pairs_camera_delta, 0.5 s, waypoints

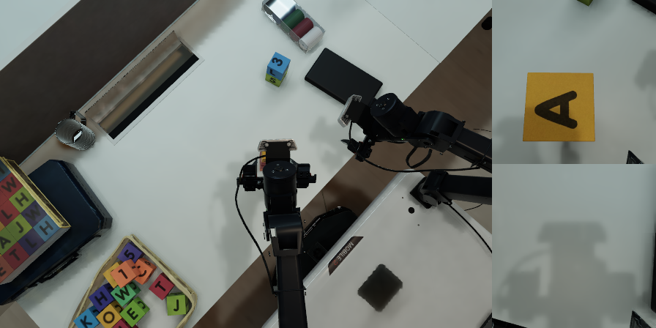R 278 -92 938, -43 -9 90, 48 -87 14, 75. L 65 -2 840, -1 -51 86, 100 -2 0, 75. Camera 1059, 0 -16 -99

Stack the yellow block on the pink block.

R: position x=+0 y=+0 z=+0 grip=+1 | L: position x=+1 y=+20 z=-27 rotation rx=-0.8 ry=+0.1 rz=+0.0 grip=+1
